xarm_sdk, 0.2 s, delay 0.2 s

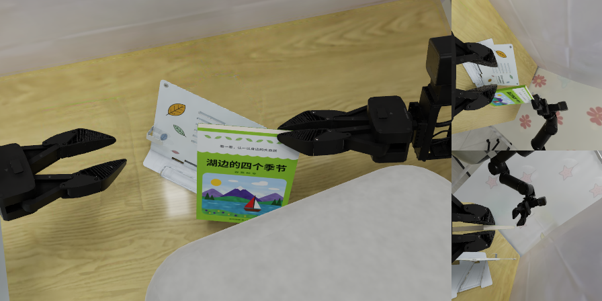R 294 -62 260, 10 98 -14, 80 -17 -57, 10. L 299 184 248, 26 -88 -41, -87 -39 28, 37. Camera 147 41 885, 21 -3 -98, -12 -99 0
right.set_servo_cartesian([294.2, -62.0, 260.0, -103.8, -54.0, 5.3])
right.set_gripper_position(91)
left.set_servo_cartesian([299.1, 184.1, 248.0, 145.2, -60.2, -34.8])
left.set_gripper_position(337)

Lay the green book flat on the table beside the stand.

right.set_servo_cartesian([260.8, -76.0, 255.3, -103.8, -53.7, 12.9])
right.set_gripper_position(0)
left.set_servo_cartesian([291.2, 148.9, 254.0, 127.9, -58.6, -28.1])
left.set_gripper_position(327)
